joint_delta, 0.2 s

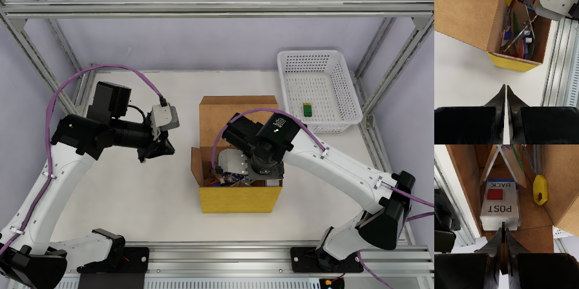R joints 54 87 88 -86 9 -37, 181 -139 225, 18 -2 -98, 98 2 18, 4. L joints -21 67 78 -61 42 39, 212 120 296, 20 -79 -58, -97 -24 1, 0. Camera -167 1 954, 51 1 -86, 0 -100 -1

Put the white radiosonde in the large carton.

R493502458552500491496
